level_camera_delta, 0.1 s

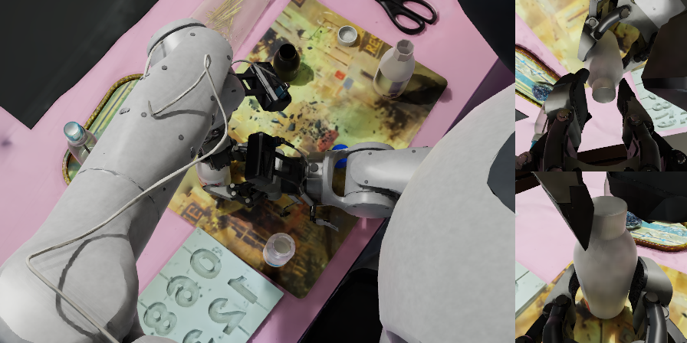R -72 934 315, -99 11 10, 10 0 99, 55. L -65 864 316, 1 100 0, 48 -1 -88, 28. Camera 988, 0 95 32, 100 0 0

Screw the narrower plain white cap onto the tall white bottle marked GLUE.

R500500500500500500522 L499500500500500500522
